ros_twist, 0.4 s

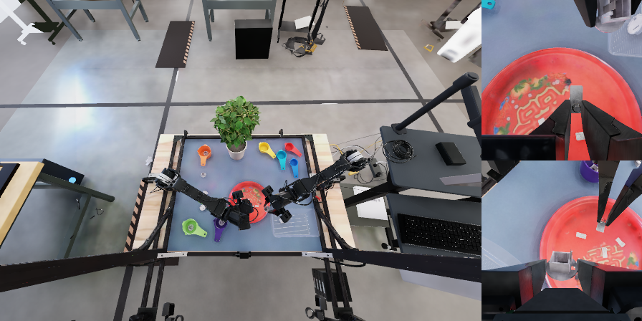R -155 -118 139, -19 50 -85, 81 57 15, 32. L -145 -29 125, 28 -65 -71, -96 -23 -17, 8. Camera -301 19 1035, 43 0 -90, 0 -100 0

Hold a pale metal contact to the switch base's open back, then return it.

right_twist: {linear: {x: -0.020, y: -0.046, z: -0.002}, angular: {x: -0.12, y: -0.22, z: 0.28}}
right_gripper: {position: 0.000}
left_twist: {linear: {x: 0.014, y: 0.028, z: -0.039}, angular: {x: 0.25, y: 0.07, z: -0.21}}
left_gripper: {position: 0.000}
